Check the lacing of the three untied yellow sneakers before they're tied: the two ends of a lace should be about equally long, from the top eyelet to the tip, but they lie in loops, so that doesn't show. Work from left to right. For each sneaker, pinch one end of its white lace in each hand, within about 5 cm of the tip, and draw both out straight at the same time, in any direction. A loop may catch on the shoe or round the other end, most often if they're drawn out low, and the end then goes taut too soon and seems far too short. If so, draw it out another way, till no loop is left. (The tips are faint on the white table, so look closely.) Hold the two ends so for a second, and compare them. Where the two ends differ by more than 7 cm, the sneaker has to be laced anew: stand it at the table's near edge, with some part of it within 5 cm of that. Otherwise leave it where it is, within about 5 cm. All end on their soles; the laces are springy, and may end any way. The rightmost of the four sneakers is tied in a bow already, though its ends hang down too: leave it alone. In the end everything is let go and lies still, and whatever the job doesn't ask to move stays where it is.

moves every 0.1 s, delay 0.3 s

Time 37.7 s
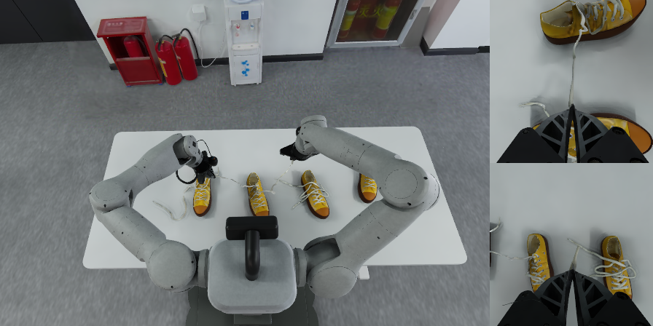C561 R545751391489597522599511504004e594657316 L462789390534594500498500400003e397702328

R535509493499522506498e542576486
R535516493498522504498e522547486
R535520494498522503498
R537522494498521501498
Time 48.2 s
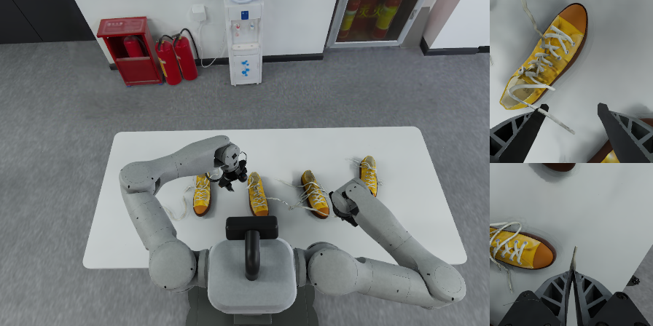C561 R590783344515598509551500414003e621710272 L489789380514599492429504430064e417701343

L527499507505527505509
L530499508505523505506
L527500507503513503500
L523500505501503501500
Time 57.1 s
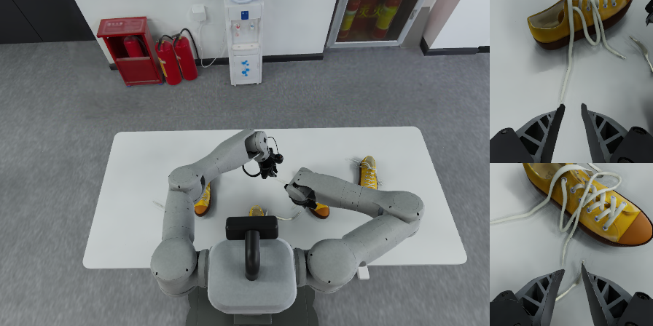C561 R553799365512598513576500436027e611708320 L530799398539592492478501402025e448723350

L500501500
hold
hold
hold
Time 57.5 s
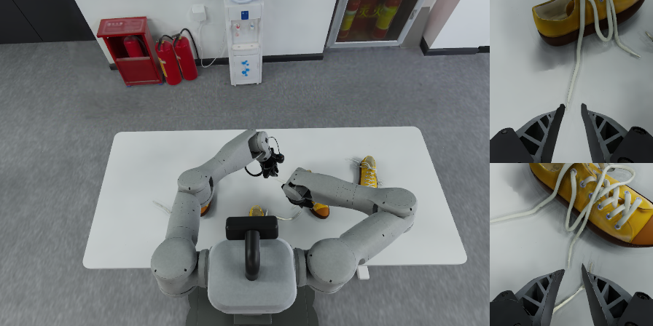C561 R552802366512598513576499436027e609710323 L532803401540591492479500402025e455726349

R502510503 L504510499
R503520505 L508519499
R505528504 L512527496
R504531505 L513529496
R504526503 L511524496
R503519501 L509518497
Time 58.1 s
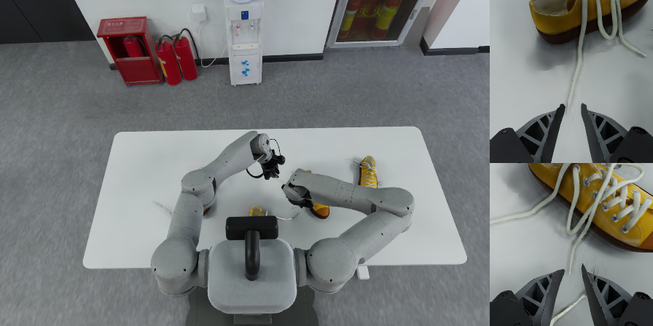C561 R552808368511598514576500436027e608711324 L534808401540591492479501402025e458727348

R502513501 L506513499
R502510500 L505510499
R501505500e501505497 L502505499
Re502504497 L501502499
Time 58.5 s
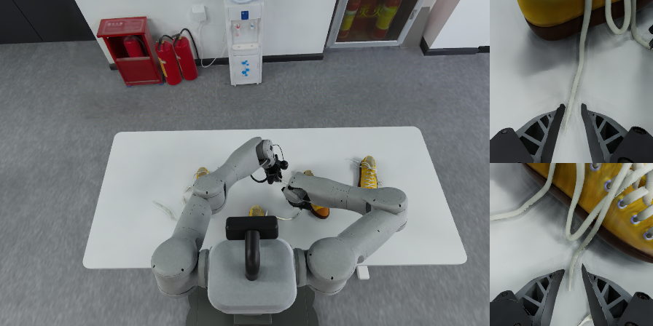C561 R553817369512598513576500435027e606715326 L538817400540591492479500402025e466730345

hold
hold
hold
hold
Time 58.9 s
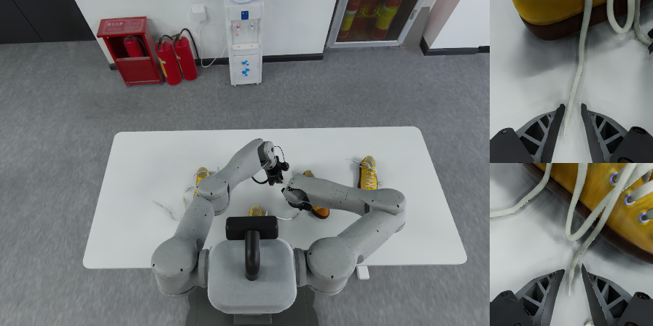C561 R553819369512598513577500436027e606716326 L539818399540591491479500402025e469731344

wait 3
L500501500
L500503500
L500504500
L501504500
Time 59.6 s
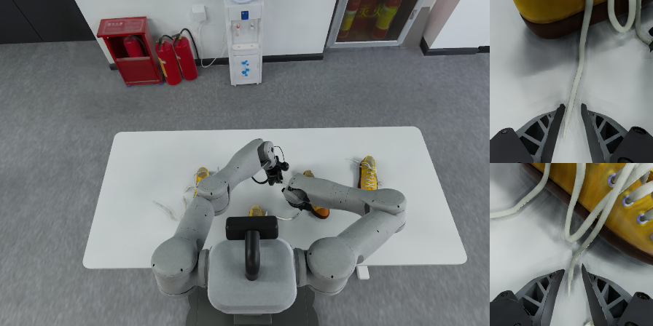C561 R554819369512598513577499436027e606716326 L539819399540591492479500402025e469731344

L500500500
L500500500
hold
hold
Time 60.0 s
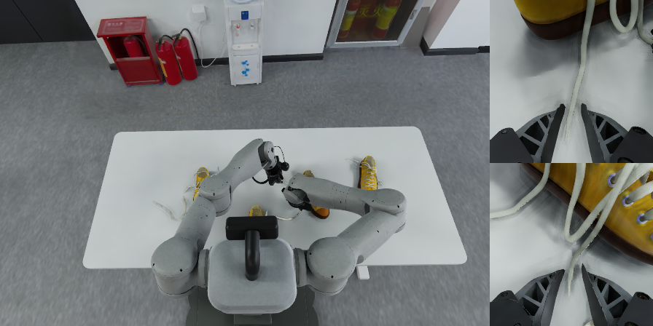C561 R554819369512598513577499436027e606716325 L539819400540591492479500402025e471731344

R500502500
R500504500
R499503500500500500474 L499501500500500500475
R499502500500500500474 L499501500500500500475
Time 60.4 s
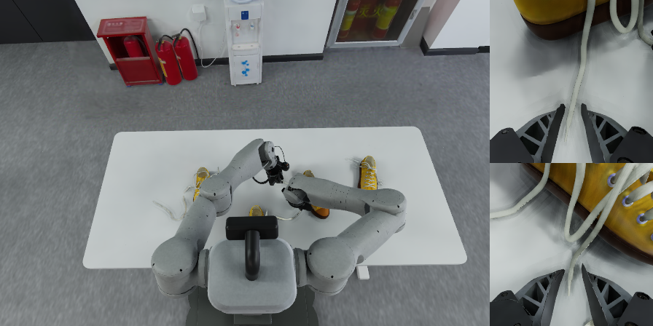C561 R554819369512598513576499436027e606716326 L539819400540591492479500402025e471731344

R500501498500500500488 L499501500500500500488
R500501498
R500502498
R500502498
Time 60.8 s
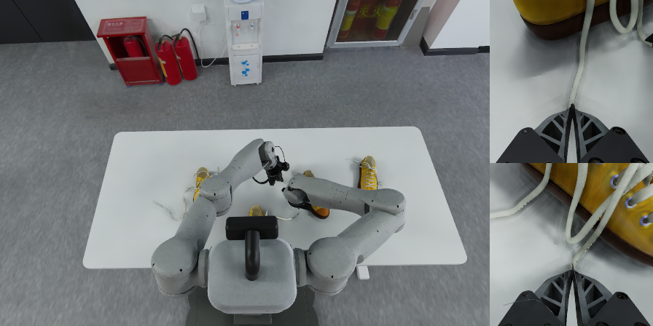C561 R554819370512598514576500435003e606717325 L539819400540591492479500402003e471731344

R499501498
R499501498
R500501498
R500501498
R500501498
R500501498
R500501498
R500501498
R500501498
R500501498
R500501498
R500501498
R502494499 L498496500
R505486500 L498491500
R507475504 L498484500
R508469506 L499479501
R509466506 L498478501
R509466506 L498478500
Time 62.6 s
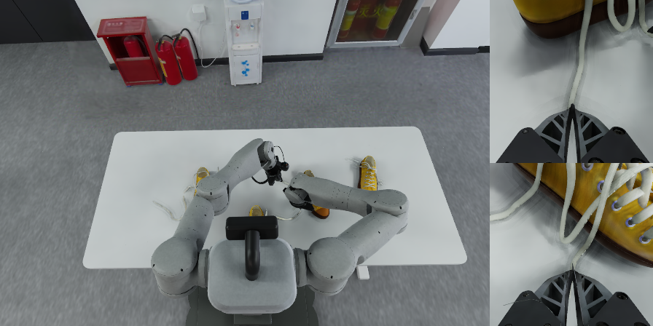C561 R556816369512598512576499436003e607715324 L538818399539592492479500402003e468731345

R510466507501498500498 L499477500
R512466507501496500498 L499477500
R516465508501492500498 L499477500
R519465508500488500498 L499477500
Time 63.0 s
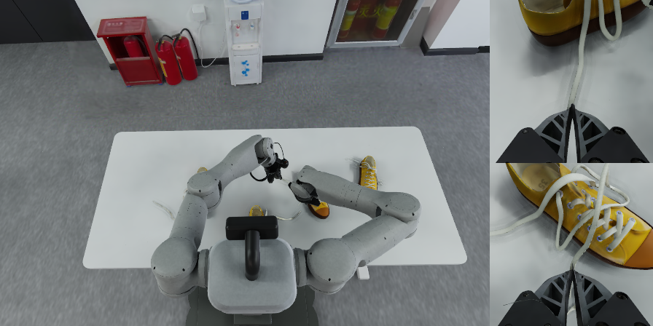C561 R560804370512599512577498436003e612710319 L537810399539592492479500402003e461729347

R524466509500482500498 L499476500
R528467509499477500498 L499476500
R531467509499475499498 L500475500
R532467511500474499498 L501474499
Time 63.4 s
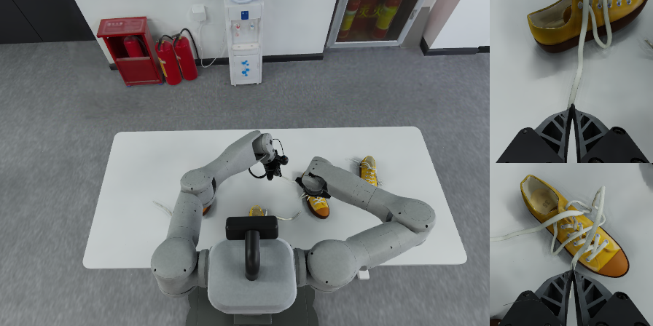C561 R567791371510599512586497449003e616705311 L536803399539592492479500402003e456726349

R533468510500474499498 L501473499501500501497
R533468510499474499498 L501473499
R499483514501480502498 L503472499501501501497e498491502
R487494512502492503498 L502482500e500496501
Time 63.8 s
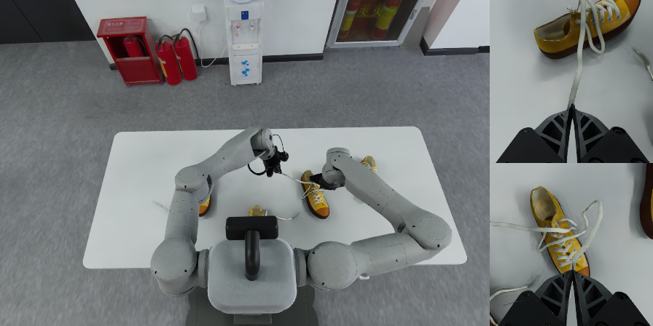C561 R580779373506599512599495488003e620702302 L535794398539592492480500402003e452722350

R494497504 L504491500
R501497503 L502497499
R500497502 L502497499
R499498502 L502497499
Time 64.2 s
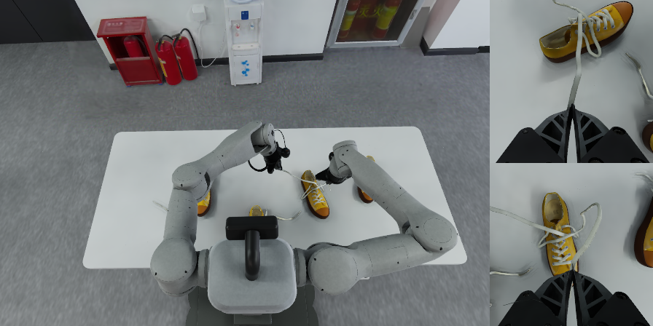C561 R582774376502599512600497509003e620698300 L535787398537593493479501402003e451720351

R499497502 L502497499
R499498501 L502498499
L502498499
hold
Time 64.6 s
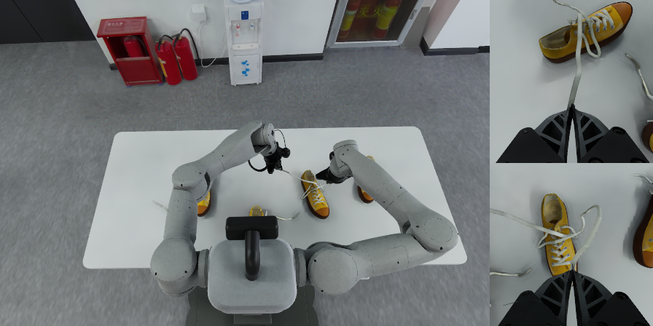C561 R582774376502599513600497509003e620698300 L535787398537592493479501402003e451720351

hold
hold
hold
R506498501501498499498 L499498500
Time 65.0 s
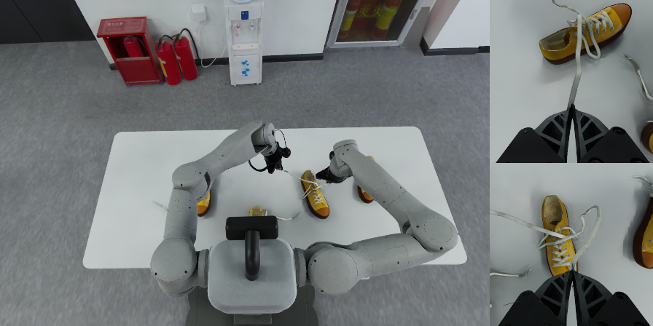C561 R582773377502599513600497509003e620697300 L536786398537592493479501402003e451719351

R512497501503497499498 L498497501
R516494501504497499498 L497496501500500501497
R516493501504497499498 L497496501
R515494501504497499498 L497496502
R515494501503498499498 L497497501
R510496500502499500498e499488492 L497498501500500501497
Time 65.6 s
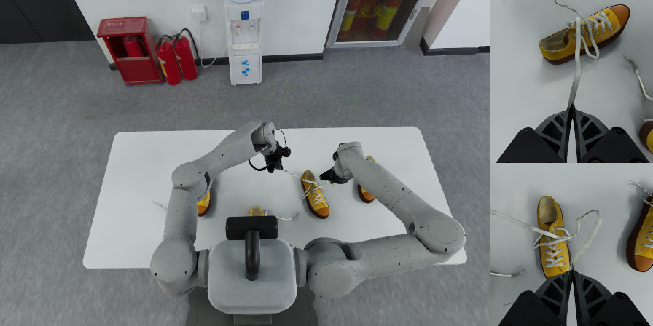C561 R586772377502598517599495514003e620690297 L535785398537593492479500402003e451719351

R511495501503498499498 L497498501
R513495501503497499498 L497497502
R512495500503497500498e500492488 L497497502500500502497e500491502
R515495500503498499498 L496497502e500490502
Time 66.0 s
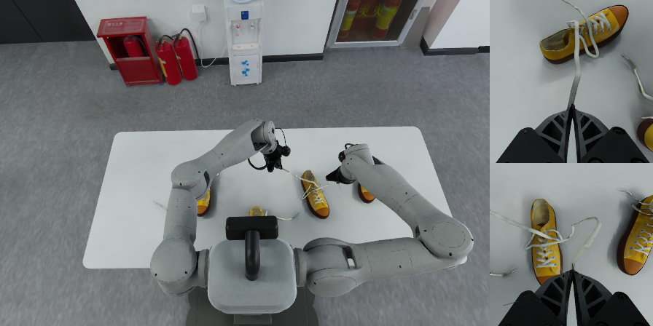C561 R591770377503598522598493517003e619685292 L535783398536593492478500402003e451717351

R515495501504498499498 L496496503
R513496501504497500498e496482490 L497496502
R508497500502498500498e492472497 L497498501
R513497499501498498498 L497498501500500501497
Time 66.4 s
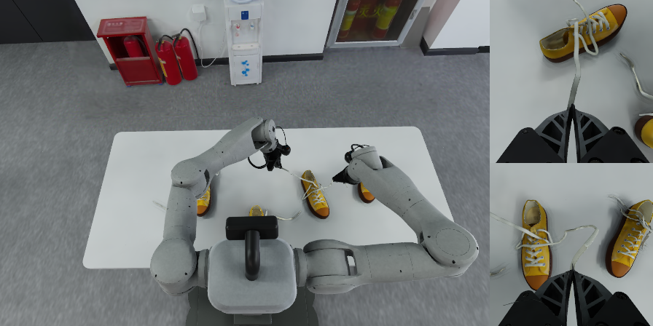C561 R597769377504596527597490521003e619683288 L534782398535593492478500402003e451715352

R514498499502497499498 L497497501
R516496501503498500498e489474495 L497496502
R516495501504498499498e486469498 L496497501500500501497
R518497498503497498498 L496497501
